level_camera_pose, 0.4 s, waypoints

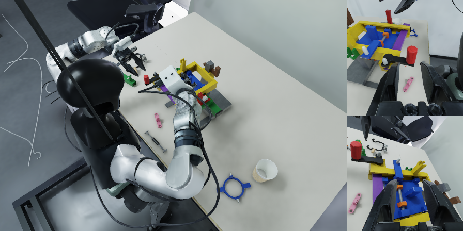R 14 531 466, -14 35 93, 82 -48 31, 33. L -119 563 529, 70 37 -61, -66 2 -75, 29. Camera 824, 0 85 52, 100 0 0
R504633367486535593582452531033 L470641382570537439434502425029

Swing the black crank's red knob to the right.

R504633367485535593582452531032 L476644376570537438433501425030
